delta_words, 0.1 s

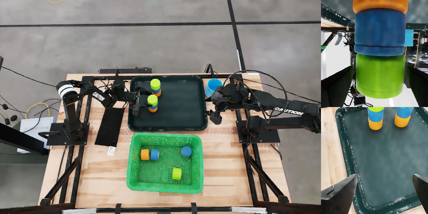R 208 845 389, -69 69 22, 31 1 95, 62. L -62 925 464, 98 21 -6, 6 3 100, 61. Camera 1036, -1 91 42, 100 1 0

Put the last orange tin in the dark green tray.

R right 0 open 1 L left 1 up 6 away 1 tipleft 1 open 1
